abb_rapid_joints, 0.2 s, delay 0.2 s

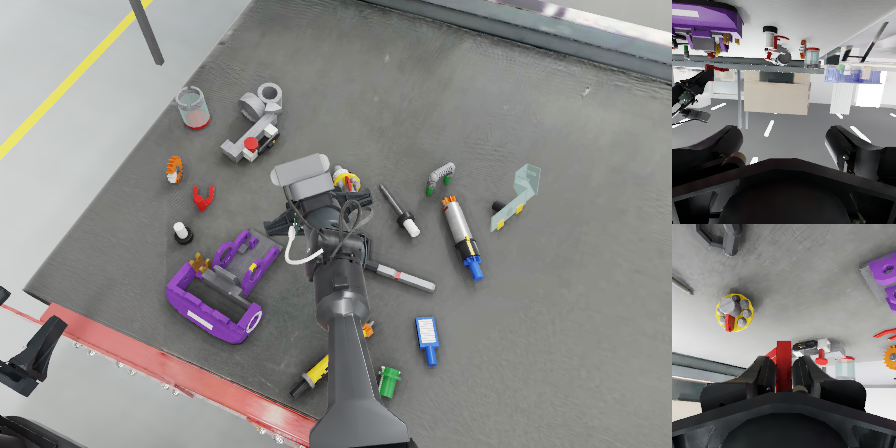R joints 27 117 -90 18 18 -30, 510 -15 111, 66 42 -62, -61 79 -11, 13. L joints -1 1 0 -2 7 -2, 187 262 156, 99 -10 -6, 10 99 -5, 80. Camera 131 -195 760, 46 17 -87, 35 -94 0
T_ROB_R: MoveAbsJ [27.1,117.1,-90.1,18.4,17.9,-29.8], vmax, fine, tool0;
T_ROB_R: g_MoveTo 13.5;
T_ROB_L: MoveAbsJ [-1.3,1.1,0.3,-1.6,7.0,-1.5], vmax, fine, tool0;
T_ROB_L: g_MoveTo 79.8;

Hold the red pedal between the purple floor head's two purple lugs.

T_ROB_R: MoveAbsJ [23.6,106.9,-78.0,10.5,4.4,-23.8], vmax, fine, tool0;
T_ROB_R: g_MoveTo 0.0;
T_ROB_L: g_MoveTo 79.3;
